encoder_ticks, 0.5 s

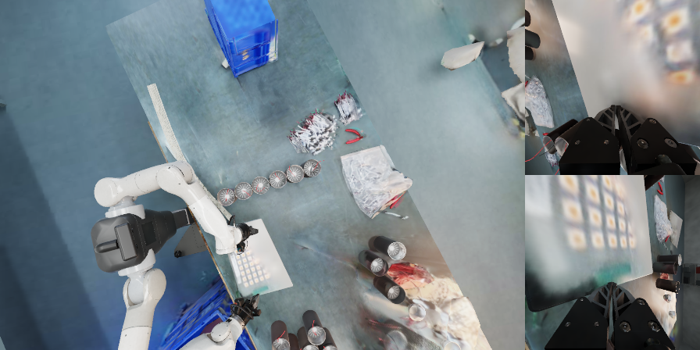R joints 97 -42 -135 -108 37 -17 14, 373 -484 247, 58 11 -81, 81 -12 57, 0. L joints -17 -92 16 -78 -44 59 -42, 451 -150 241, 33 -12 -94, -91 21 -34, 0. Camera 573 30 1333, 2 5 -100, 95 -32 0
3149,1569,507,816,2467,1852,2210,0,1855,996,2227,1162,1546,2720,1570,0

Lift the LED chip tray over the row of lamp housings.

3101,1616,509,839,2435,1831,2164,0,1883,951,2253,1191,1502,2690,1626,0
